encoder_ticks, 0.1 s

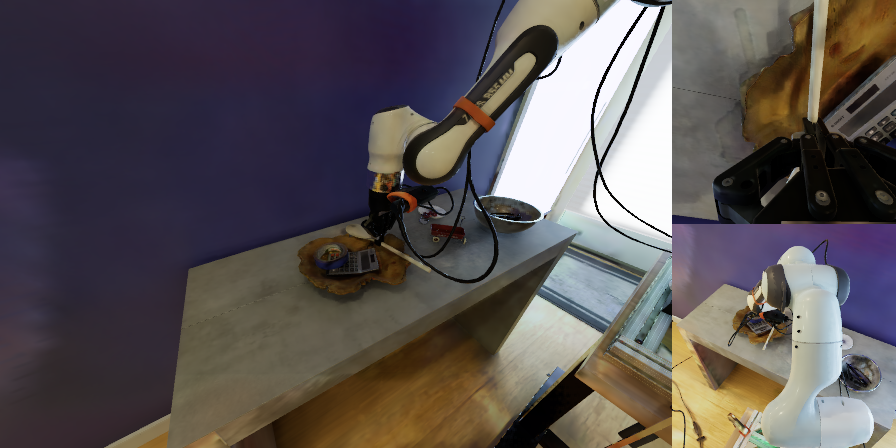R joints 27 42 10 -103 -12 144 37, 523 383 61, 0 0 -100, -13 99 0, 8. Camera 135 744 445, 74 -42 -53, -51 -86 -3
2351,2523,2158,877,1913,3689,2466,8

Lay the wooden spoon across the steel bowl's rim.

2354,2529,2155,882,1913,3691,2466,0
